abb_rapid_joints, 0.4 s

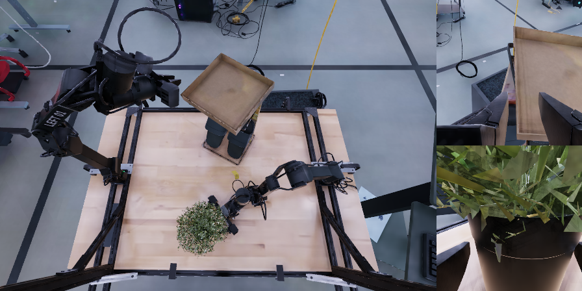R joints 15 144 60 80 -22 -2, -203 55 41, -60 80 -6, 80 60 1, 79. L joints 11 86 121 -66 -32 -30, 151 134 482, 65 -63 -43, -61 -77 20, 22. Camera -251 4 931, 41 1 -91, 1 -100 -1
T_ROB_R: MoveAbsJ [15.2,144.1,60.1,80.0,-21.9,-1.6], vmax, fine, tool0;
T_ROB_R: g_MoveTo 79.0;
T_ROB_L: MoveAbsJ [11.4,85.8,120.7,-66.2,-31.9,-29.7], vmax, fine, tool0;
T_ROB_L: g_MoveTo 21.9;

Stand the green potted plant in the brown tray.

T_ROB_R: MoveAbsJ [15.5,144.5,61.2,79.3,-21.8,-1.5], vmax, fine, tool0;
T_ROB_R: g_MoveTo 79.3;
T_ROB_L: MoveAbsJ [10.2,86.2,123.3,-69.1,-32.9,-31.0], vmax, fine, tool0;
T_ROB_L: g_MoveTo 22.0;
